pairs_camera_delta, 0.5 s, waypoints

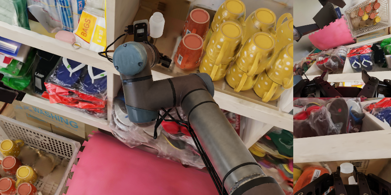R 25 -139 1028, 21 -17 96, -91 -40 13, 37. L -325 -26 779, 41 18 89, -75 -50 44, 88. Camera 854, 8 -47 -88

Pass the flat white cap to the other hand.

R: position x=+0 y=-2 z=-4 rotation rx=-0.2 ry=-0.1 rz=+0.2 grip=-36 | L: position x=+30 y=-11 z=-4 rotation rx=-2.0 ry=+15.0 rz=+13.3
